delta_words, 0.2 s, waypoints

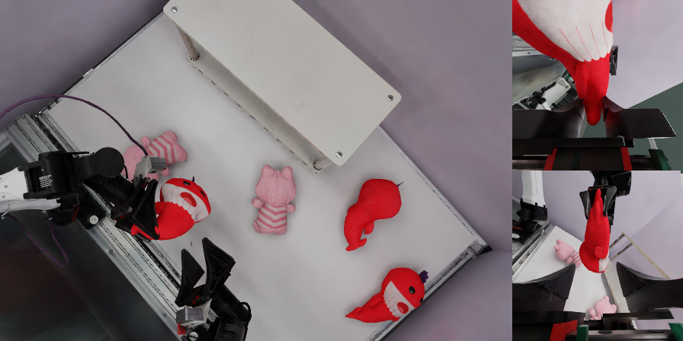R -143 929 -124, -64 -20 74, 64 -68 36, 84. L -225 869 -78, 68 45 -58, 67 -71 24, 32. Camera 1191, 0 100 6, 100 0 0

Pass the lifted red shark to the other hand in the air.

R right 2 up 4 away 4 cw 1 L left 2 up 6 near 5 cw 1 tipright 2 close 32
